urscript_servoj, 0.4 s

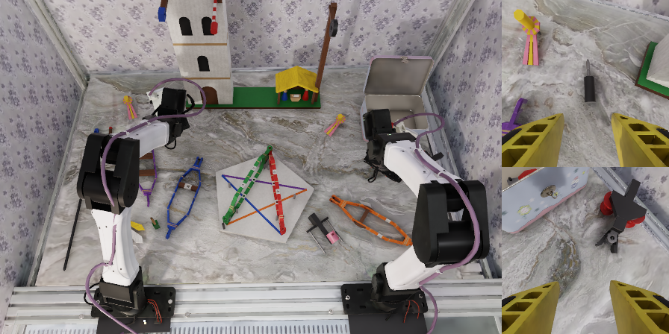R joints 3 91 56 -37 27 40, 333 -364 78, 30 -44 -85, -68 -72 14, 50. L joints -13 121 78 -8 -24 -27, 522 266 45, 65 29 -71, 41 -91 0, 46. Camera -152 2 953, 49 1 -87, -1 -100 -2
servoj([0.0468, 1.5850, 0.9741, -0.6441, 0.4696, 0.6945]) # right
rq_move(119) # right
servoj([-0.2326, 2.1115, 1.3621, -0.1415, -0.4222, -0.4720]) # left
rq_move(130) # left

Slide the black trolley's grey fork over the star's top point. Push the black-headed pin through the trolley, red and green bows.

servoj([-0.0495, 1.6400, 0.9563, -0.5065, 0.5642, 0.8531]) # right
rq_move(118) # right
rq_move(127) # left
